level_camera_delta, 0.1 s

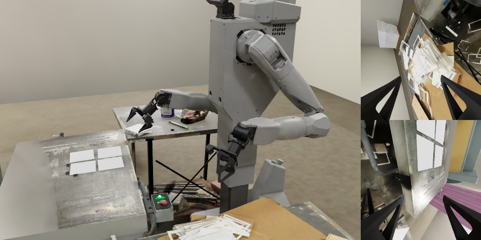R -250 760 1994, -70 68 -22, -67 -73 -15, 90. L 155 736 1379, -48 61 -63, 17 77 62, 89. Base. Camera 932, 0 34 94, 100 0 0

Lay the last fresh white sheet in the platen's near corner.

R501501500500500500500 L500500500500500500501 B500500500
